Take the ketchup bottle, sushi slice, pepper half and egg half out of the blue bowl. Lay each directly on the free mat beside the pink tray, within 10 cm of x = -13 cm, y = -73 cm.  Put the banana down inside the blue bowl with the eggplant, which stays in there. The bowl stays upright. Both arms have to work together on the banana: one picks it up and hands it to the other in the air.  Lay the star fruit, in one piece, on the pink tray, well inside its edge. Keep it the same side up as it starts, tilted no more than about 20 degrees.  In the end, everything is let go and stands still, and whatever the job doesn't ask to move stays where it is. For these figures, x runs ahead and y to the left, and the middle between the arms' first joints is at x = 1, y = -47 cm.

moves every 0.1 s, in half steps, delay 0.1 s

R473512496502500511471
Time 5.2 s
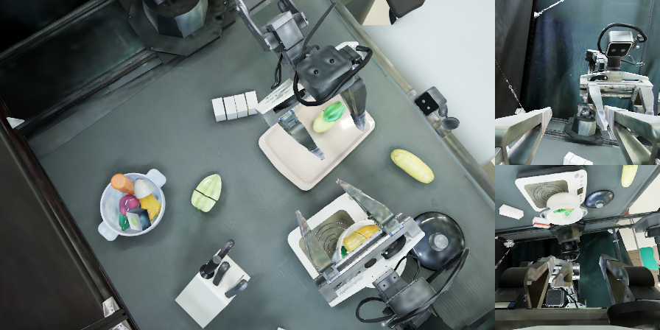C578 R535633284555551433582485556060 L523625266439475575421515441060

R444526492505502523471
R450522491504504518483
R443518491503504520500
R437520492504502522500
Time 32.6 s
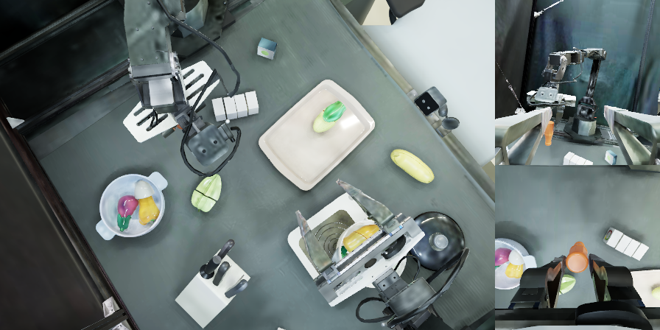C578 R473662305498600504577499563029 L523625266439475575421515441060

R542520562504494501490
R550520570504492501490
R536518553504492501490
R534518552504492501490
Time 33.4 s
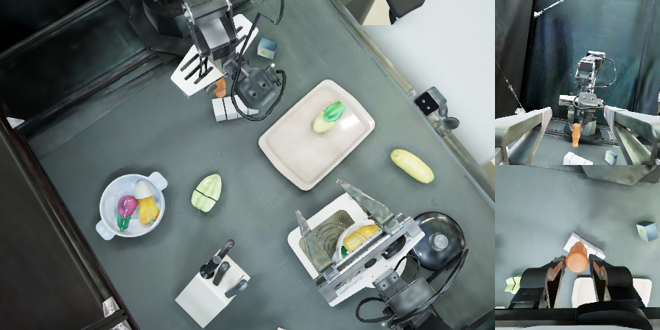C578 R489663323500600502570499571029 L523625266439475575421515441060

R539520560505492503490
R549520569505490503490
R533520553505492503490
R532520552505492503490
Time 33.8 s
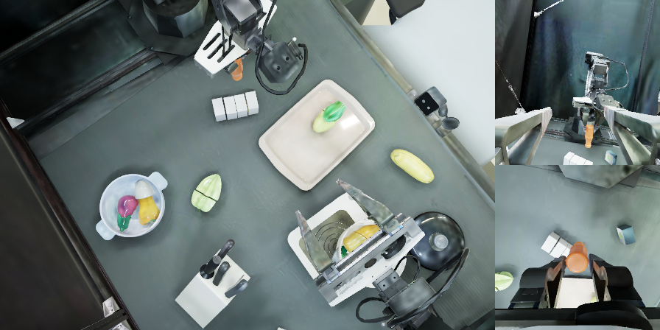C578 R497663332501600501567499575029 L523625266439475575421515441060

R535520557504494505490
R547520568504490505490
R533518550504490505490
R530520548504490505490
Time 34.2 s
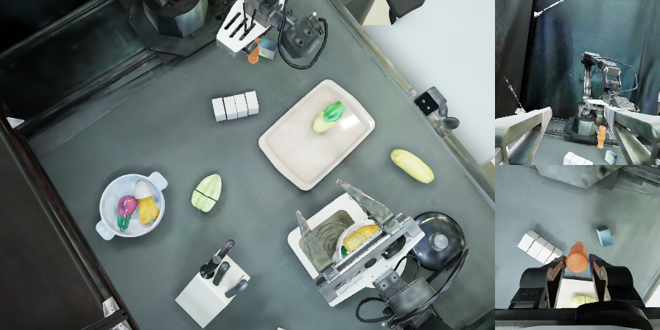C578 R504663341502600500563499578029 L523625266439475575421515441060

R535520554501492506490
R544522566501490506490
R530520551503490507490
R529524545503492507490
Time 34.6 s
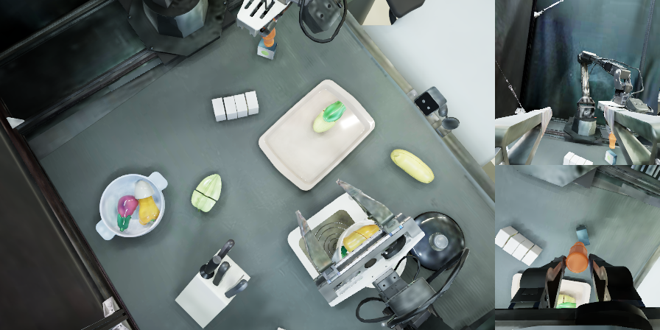C578 R512664351503600500559498581029 L523625266439475575421515441060

R538526550500492507490
R550526560500488507490
R537522544500490507490
R525536530499496504490
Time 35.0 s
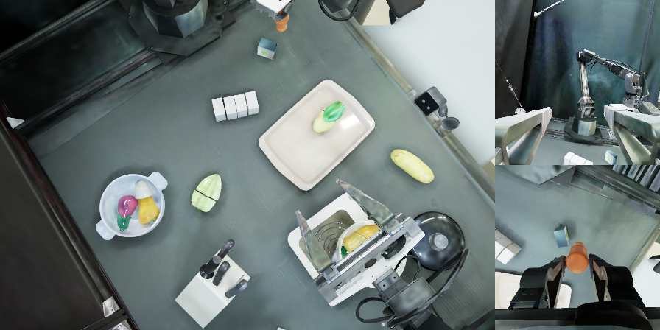C578 R519665360503600500554499584029 L523625266439475575421515441060

R519550518499498504490
R515558520500498507490
R507556517500498510490
R501550513500498510490
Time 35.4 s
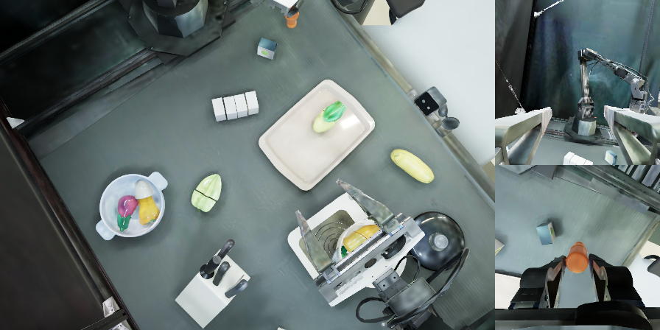C578 R524670364505600500553498585029 L523625266439475575421515441060

R495546507500500510490
R490544503500500510490
R487542501500500510490
R487540501499500509490
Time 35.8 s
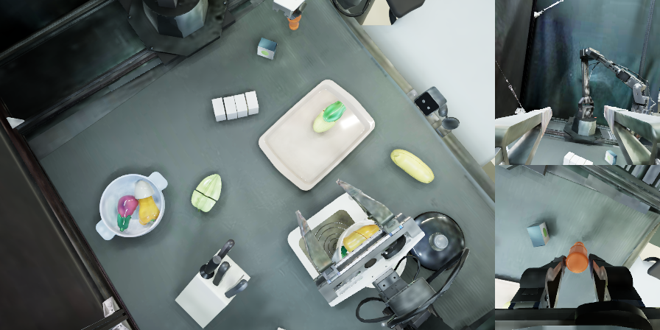C578 R526674366504600500552498585029 L523625266439475575421515441060

R487540501499500509490
R487538501500500510490
R486534500500500510490
R486528500501500508490
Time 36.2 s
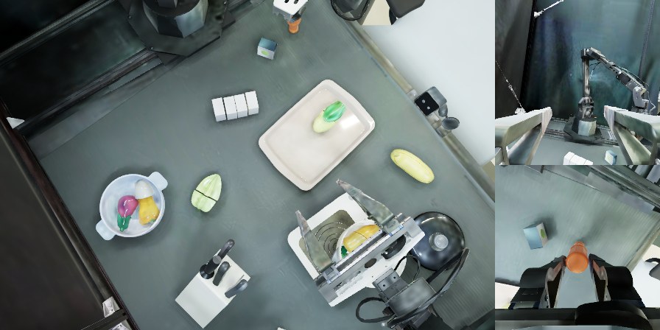C578 R526677366504600499552498585029 L523625266439475575421515441060

R486526500501500508490
R486524500500500510490
R484524498500500510490
R484522498500500510490
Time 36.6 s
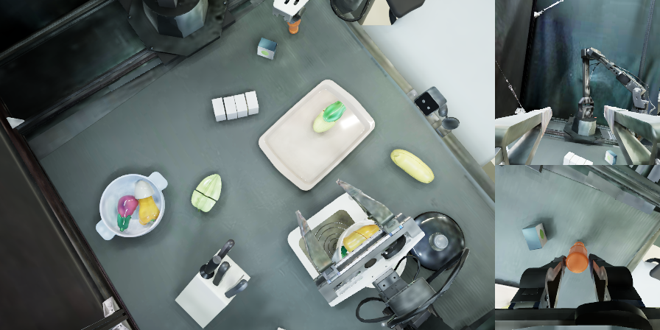C578 R526678366504600499552498585029 L523625266439475575421515441060

R488516499500500507490
R493510500
R494508498
R496506499
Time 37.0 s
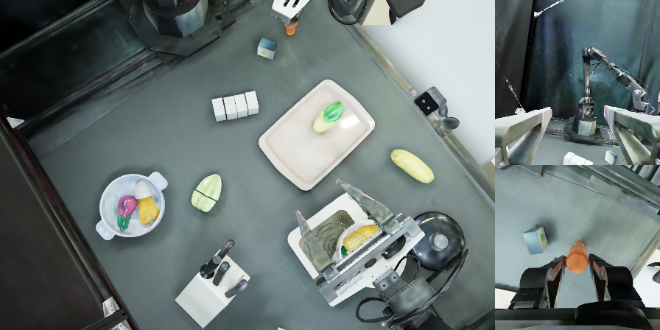C578 R525679366502600500552499585029 L523625266439475575421515441060

R496506499
R496506499
R496506499
R496506499
R496506499
R496506499
R496506499
R496506499
R496506499500500503514
R496506499500500503513
R496506499500500503509
hold
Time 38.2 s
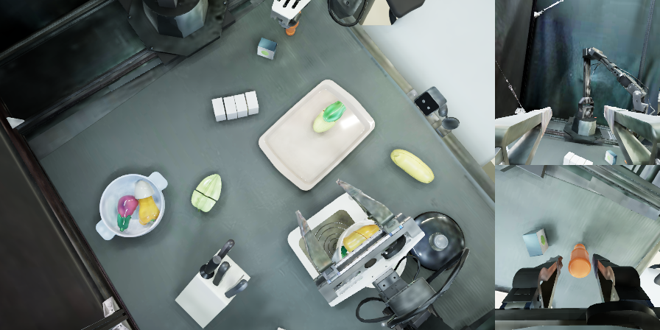C578 R524680366500600500552500585040 L523625266439475575421515441060

hold
hold
R501464498
R498432499
R487414476501508496507
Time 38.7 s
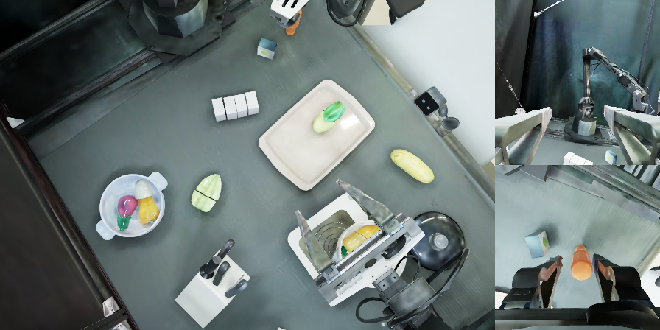C578 R523678366498600500552501585040 L523625266439475575421515441060

R474412454502514494507
R461444438505524493500
R458472435506528495500
R456492434506528495500
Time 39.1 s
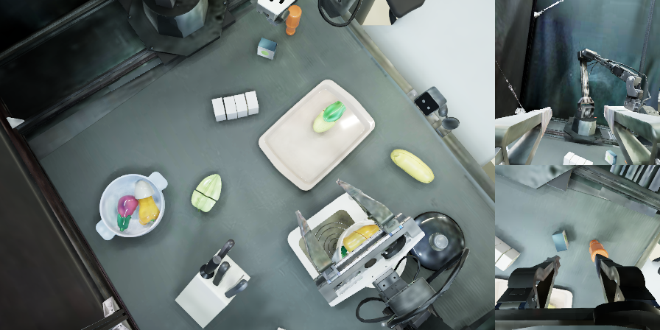C578 R517667358500600502560499580047 L523625266439475575421515441060

R469496458505518496500
R467498460505518496500
R461500455507520497500
R450502440510528497500
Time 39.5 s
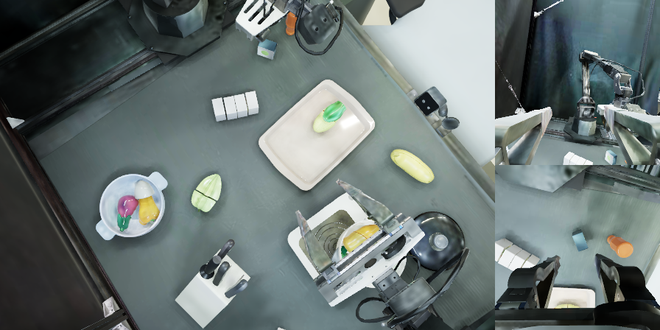C578 R510667350501600505569495572047 L523625266439475575421515441060

R466500458505520496500
R466500458505520496500
R462502453507520497500
R451504438508528499500
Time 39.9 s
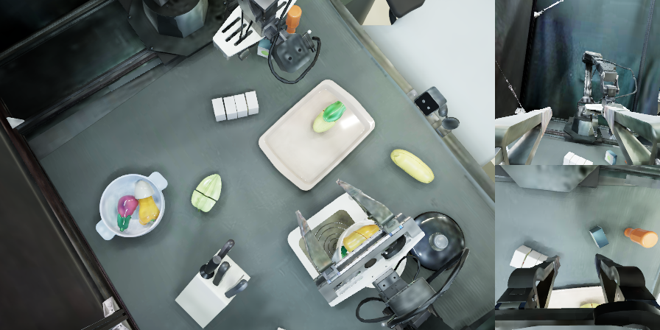C578 R503668341503600509578492563047 L523625266439475575421515441060

R470500456506520499500
R473498456505518496500
R470498446505520496500
R454500430505528496500
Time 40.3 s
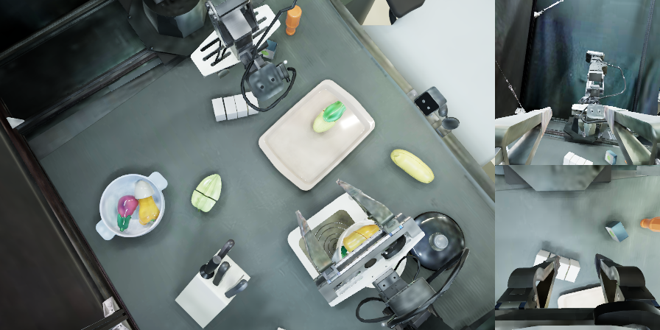C578 R496669333505599513585489552047 L523625266439475575421515441060

R470496449502520497500
R470496452503518495500
R468496445505518496500
R454498430505526496500
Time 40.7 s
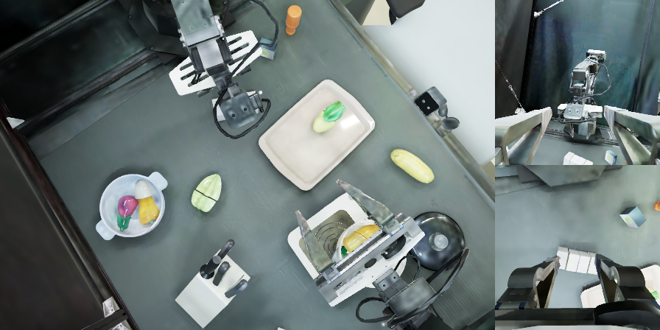C578 R489670325507598516591487540047 L523625266439475575421515441060

R449498427505528496500
R449498427505528496500
R451498428505528496500
R451498428505528496500
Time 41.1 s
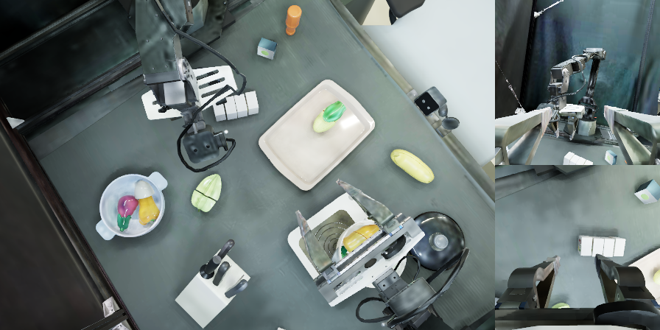C578 R479671314511598519596484524047 L523625266439475575421515441060

R452498426505528496500
R450496425505528496500
R449496427505528496500
R449496427505528496500
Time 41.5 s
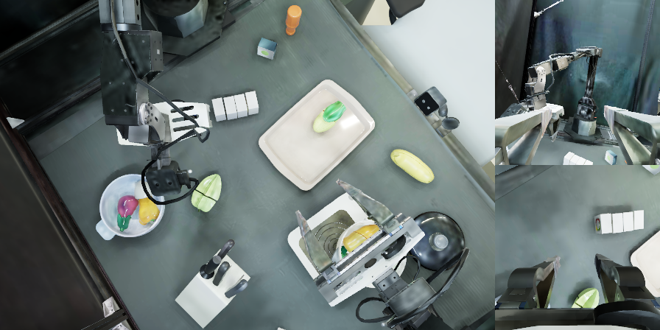C578 R470672302516596522598482507047 L523625266439475575421515441060

R449496427505528496500
R447496426504528498500
R447494426504530498500
R446492427504530498500
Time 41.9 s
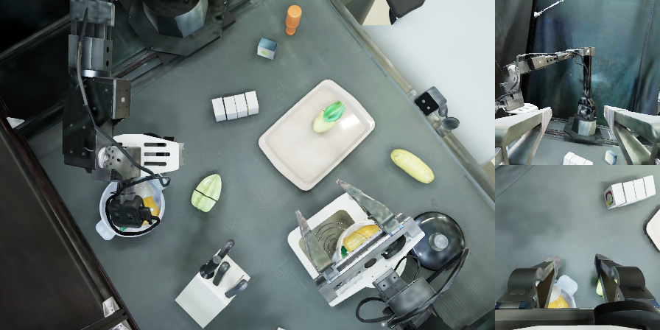C578 R461673291520595524598482490047 L523625266439475575421515441060

R466490451501520498500
R470490456500516497500
R471490455500516497500
R470488452500518497500
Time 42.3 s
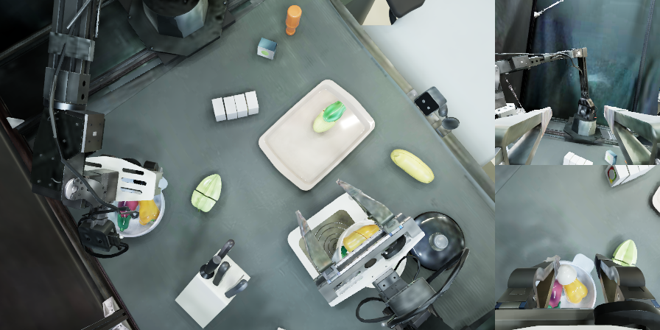C578 R455674282524594525596481477047 L523625266439475575421515441060

R470488459498516499500
R476486465498512499500
R486486475497508500500
R486484478497508500500
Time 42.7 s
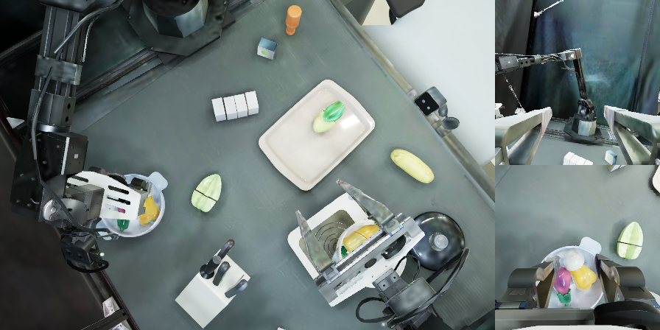C578 R450675277527593525593481470047 L523625266439475575421515441060

R488484479497508500500
R486484478497508500500
R485484477496508499500
R485482477496508499500
